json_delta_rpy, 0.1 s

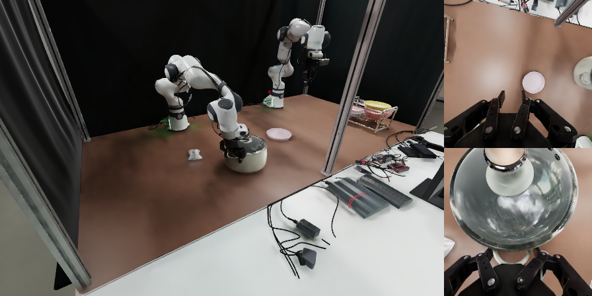R 717 -455 94, -10 21 -97, 92 38 -2, 88. L 542 252 374, 5 -4 -100, 21 -98 5, 45. Camera 1515 -983 726, -75 43 -51, 50 87 0

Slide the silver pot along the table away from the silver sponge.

{"right": {"position": {"x": -6.1, "y": 15.9, "z": 0.2}, "rotation": {"roll": 0.0, "pitch": 0.0, "yaw": 0.5}}, "left": {"position": {"x": -2.8, "y": -26.0, "z": -12.4}, "rotation": {"roll": -0.5, "pitch": 0.1, "yaw": 1.1}, "grip": 0.40}}
